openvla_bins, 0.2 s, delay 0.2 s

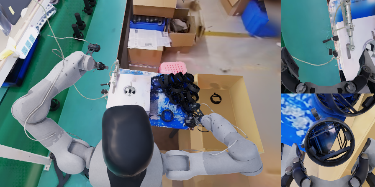R 392 188 1181, -17 6 98, 95 -25 18, 105. L -274 -180 1036, 9 -9 99, 98 20 -7, 126. Camera 1163, 3 -49 -87

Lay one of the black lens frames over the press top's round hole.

124 122 116 127 127 128 129 128 128 128 128 128 128 255
